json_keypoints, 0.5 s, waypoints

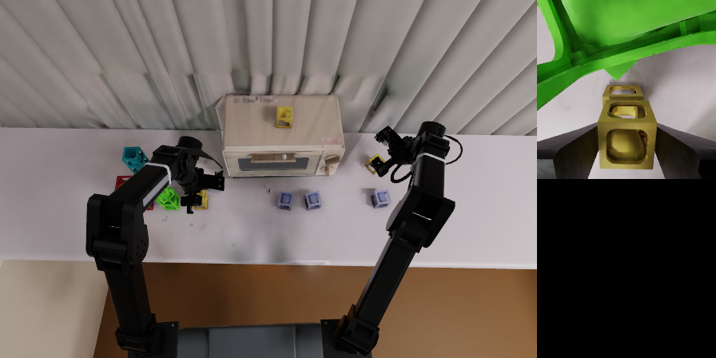R 526 -432 73, 41 29 -86, -58 82 0, 83. L 404 173 75, 2 -1 -100, 100 1 2, 44. Camera 56 -47 960, 41 -1 -91, -1 -100 0
{"right": {"points": [476.7, -466.6, 176.5, 556.3, -473.9, 73.2, 496.6, -389.7, 72.8]}, "left": {"points": [402.3, 173.3, 194.7, 436.3, 173.1, 75.2, 371.9, 172.2, 74.2]}}

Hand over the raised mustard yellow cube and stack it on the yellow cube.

{"right": {"points": [477.6, -465.0, 172.8, 556.0, -472.5, 68.4, 496.3, -387.6, 69.1]}, "left": {"points": [400.3, 173.3, 191.9, 422.4, 174.2, 71.9, 378.0, 173.5, 72.0]}}
